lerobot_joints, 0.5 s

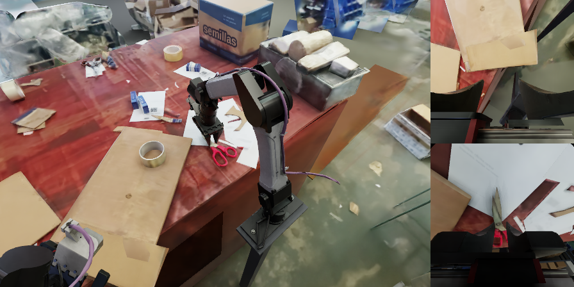R joints -5 109 75 -45 1 3, 349 -366 25, 17 -4 -99, -14 -99 1, 27. L joints -61 49 45 -48 -9 9, 132 158 145, 43 -46 -77, -87 -45 -22, 86. Camera -132 6 697, 51 -42 -75, -63 -77 0
{"right_j1.pos": -5.4, "right_j2.pos": 109.5, "right_j3.pos": 74.8, "right_j4.pos": -45.4, "right_j5.pos": 1.3, "right_j6.pos": 2.7, "right_grip.pos": 31, "left_j1.pos": -61.2, "left_j2.pos": 48.6, "left_j3.pos": 44.7, "left_j4.pos": -47.9, "left_j5.pos": -9.0, "left_j6.pos": 9.3, "left_grip.pos": 99}

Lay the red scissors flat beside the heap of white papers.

{"right_j1.pos": -5.5, "right_j2.pos": 110.3, "right_j3.pos": 74.8, "right_j4.pos": -45.7, "right_j5.pos": 0.6, "right_j6.pos": 1.9, "right_grip.pos": 48, "left_j1.pos": -61.2, "left_j2.pos": 48.6, "left_j3.pos": 44.7, "left_j4.pos": -47.9, "left_j5.pos": -9.0, "left_j6.pos": 9.3, "left_grip.pos": 100}
